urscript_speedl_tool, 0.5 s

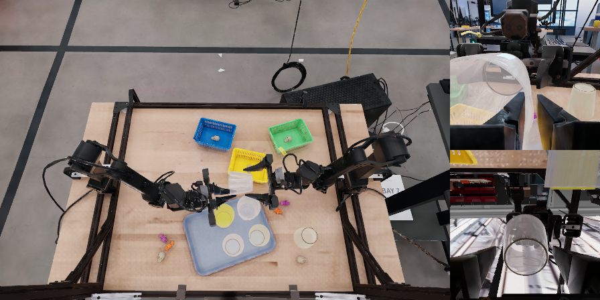R 80 853 268, -100 -4 -5, 5 0 -100, 79. L 28 852 230, 99 2 16, 16 0 -99, 5. Camera 1030, 1 91 41, 100 -1 0

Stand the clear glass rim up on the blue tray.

speedl(in_tool([0.001, 0.002, -0.042, -0.02, 0.02, -0.01]), a=5) # right
rq_move(0) # right
speedl(in_tool([-0.001, 0.000, -0.051, -0.03, -0.07, 0.03]), a=5) # left
rq_move(255) # left
